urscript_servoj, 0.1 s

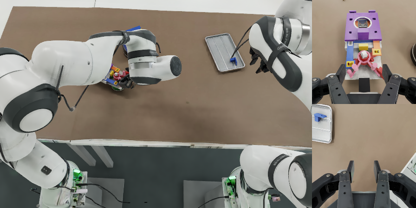R joints -10 -33 10 -140 6 108 62, 385 -384 248, 1 0 -100, -90 -43 -1, 39. L joints -34 7 -21 -126 44 104 -138, 411 156 108, 32 63 -71, 89 -45 1, 70. Camera -181 9 1031, 44 0 -90, 3 -100 2
servoj([-0.1826, -0.5728, 0.1793, -2.4368, 0.1091, 1.8876, 1.0873]) # right
rq_move(141) # right
servoj([-0.5895, 0.1192, -0.3690, -2.1946, 0.7755, 1.8195, -2.4068]) # left
rq_move(52) # left

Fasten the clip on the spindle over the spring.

servoj([-0.1743, -0.5111, 0.2011, -2.4652, 0.0698, 2.0221, 0.9454]) # right
rq_move(176) # right
servoj([-0.6034, 0.1107, -0.3803, -2.1709, 0.7572, 1.7853, -2.3981]) # left
rq_move(53) # left
